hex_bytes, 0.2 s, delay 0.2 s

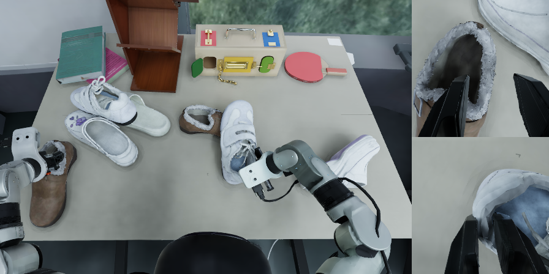R 114 619 202, -49 87 -2, -45 -24 86, 14. L -410 574 246, -14 79 60, 98 3 20, 37. Camera 688, 0 88 47, 100 0 0

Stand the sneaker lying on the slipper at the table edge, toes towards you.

7F38257407D47B29C4FFF8008008008008008008A2
